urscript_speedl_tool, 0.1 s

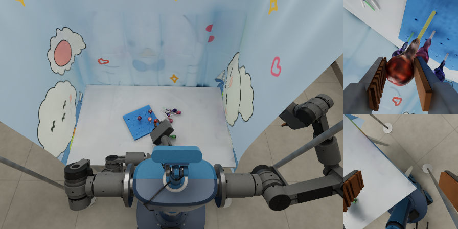R 520 847 475, -1 95 30, 71 22 -67, 68. L -73 1138 607, -31 43 85, -69 50 -51, 23. Camera 1229, 2 86 50, 100 -2 0

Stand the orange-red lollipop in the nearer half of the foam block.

speedl(in_tool([0.000, 0.000, 0.000, 0.00, 0.00, 0.00]), a=5) # right
rq_move(0) # right
speedl(in_tool([-0.003, 0.003, 0.007, 0.00, 0.00, 0.00]), a=5) # left
rq_move(217) # left
